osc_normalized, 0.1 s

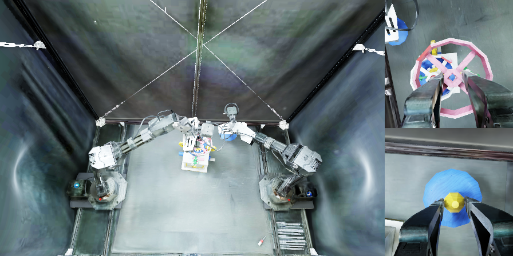R 330 -204 139, 46 -2 -89, 9 -99 7, 26. L 149 -19 346, -7 -51 -86, -99 15 -1, 23. Camera -230 48 1236, 46 -3 -89, 0 -100 3

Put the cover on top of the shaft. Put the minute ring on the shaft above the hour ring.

[0.000, 0.000, 0.000, 0.000, 0.000, 0.000, 0.59, 0.034, 0.006, -0.015, 0.012, 0.008, 0.013, 0.64]
